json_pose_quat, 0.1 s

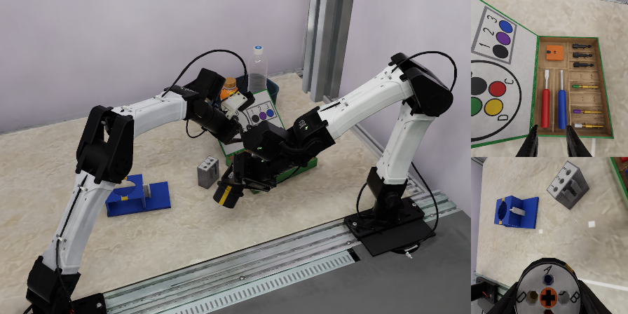R 142 -52 130, 52 50 -69, -1 -81 -59, 56. L 319 -129 120, 15 -66 -74, -97 -23 1, 26. Camera -643 245 909, 72 -27 -64, -36 -93 -1
{"right": {"position": [0.142, -0.052, 0.130], "rotation": [0.298, -0.915, 0.090, -0.256], "gripper": 0.056}, "left": {"position": [0.319, -0.129, 0.120], "rotation": [0.230, 0.731, -0.577, 0.282], "gripper": 0.026}}

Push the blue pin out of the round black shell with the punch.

{"right": {"position": [0.136, -0.049, 0.157], "rotation": [0.391, -0.883, 0.146, -0.213], "gripper": 0.015}, "left": {"position": [0.310, -0.163, 0.108], "rotation": [0.232, 0.724, -0.584, 0.285]}}
